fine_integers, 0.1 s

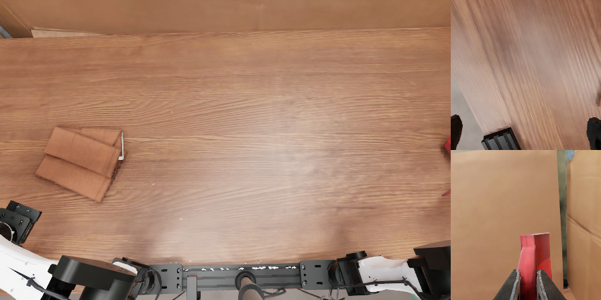R 231 -548 609, 99 -11 6, -11 -99 -12, 10. L 97 489 169, 6 16 -99, 93 -36 0, 90. Camera 35 36 906, 33 0 -94, -2 -100 0
23053,-54788,60934,-21393,2463,-22840,1005,9665,48906,16934,-25105,-17149,-2155,9020

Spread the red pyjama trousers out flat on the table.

23084,-54729,60936,-21410,2426,-22865,0,9670,48914,16949,-25109,-17140,-2161,9020
